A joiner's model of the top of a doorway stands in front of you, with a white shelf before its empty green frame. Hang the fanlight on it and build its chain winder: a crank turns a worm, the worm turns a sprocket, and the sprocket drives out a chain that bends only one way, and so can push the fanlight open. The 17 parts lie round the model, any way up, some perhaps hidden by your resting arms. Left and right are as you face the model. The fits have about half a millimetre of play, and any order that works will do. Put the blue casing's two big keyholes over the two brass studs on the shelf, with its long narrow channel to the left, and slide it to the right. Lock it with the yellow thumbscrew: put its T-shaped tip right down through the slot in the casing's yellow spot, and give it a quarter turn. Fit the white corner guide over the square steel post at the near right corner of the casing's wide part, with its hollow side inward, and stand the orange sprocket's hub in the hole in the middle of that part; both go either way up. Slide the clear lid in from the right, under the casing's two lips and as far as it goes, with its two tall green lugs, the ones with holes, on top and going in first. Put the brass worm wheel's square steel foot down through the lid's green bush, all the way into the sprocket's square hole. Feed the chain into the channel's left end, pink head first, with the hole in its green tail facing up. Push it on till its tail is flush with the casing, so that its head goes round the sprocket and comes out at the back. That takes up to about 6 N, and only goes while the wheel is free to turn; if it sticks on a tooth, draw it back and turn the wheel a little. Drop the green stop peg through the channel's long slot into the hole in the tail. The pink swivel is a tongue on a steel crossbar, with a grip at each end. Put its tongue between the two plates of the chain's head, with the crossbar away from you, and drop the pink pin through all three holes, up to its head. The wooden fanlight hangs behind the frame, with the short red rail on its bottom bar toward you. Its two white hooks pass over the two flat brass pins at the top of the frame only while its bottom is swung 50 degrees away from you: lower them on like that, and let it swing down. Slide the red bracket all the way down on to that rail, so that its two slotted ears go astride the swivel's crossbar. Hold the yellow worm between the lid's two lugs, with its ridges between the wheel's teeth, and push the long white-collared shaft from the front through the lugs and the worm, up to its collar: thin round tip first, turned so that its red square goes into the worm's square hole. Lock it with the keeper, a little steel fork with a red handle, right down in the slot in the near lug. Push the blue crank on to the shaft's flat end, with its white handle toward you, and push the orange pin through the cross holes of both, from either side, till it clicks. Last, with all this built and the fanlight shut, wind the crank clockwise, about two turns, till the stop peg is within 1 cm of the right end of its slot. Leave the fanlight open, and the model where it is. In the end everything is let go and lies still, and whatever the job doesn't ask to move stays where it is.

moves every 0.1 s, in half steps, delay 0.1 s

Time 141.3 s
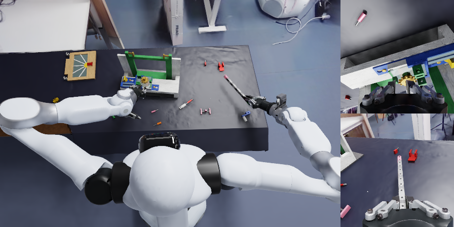C570 R597769374449560561584520551012e631673254 L459753383517573566408488537022e374650303

R457482490498488498490e500488500 L502494496491508507500
R444484481496482496490e500488502 L503496488487512509500
R428478479496478496490 L505492488485516509500
R455488486498488498490 L502492496491508505500
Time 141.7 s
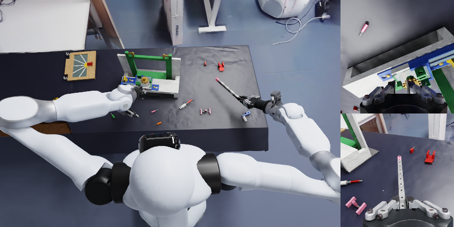C570 R585765371443563553577519561012e631672254 L460753379518581555413487548022e375646302

R455488488498488498490 L500492498491508505505
R441486483496482498490 L503496486485514507505
R425480483496478498490 L503492490485514509500
R453488492498486498490 L502494498493508505500
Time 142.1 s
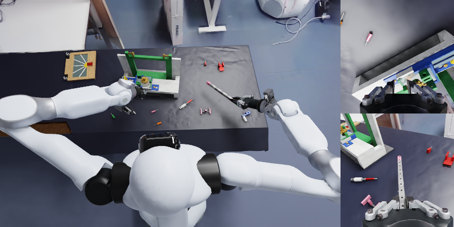C570 R575763367439566544570519569012e631673255 L460752376519587546418488556026e378642302

R453488492500486500490 L504494496491510505500e526464504
R441490485498482498490 L503496484485514507500e534454505
R423486483498478498490 L499492490485516509500
R451488491498488500490 L496496496491508505500
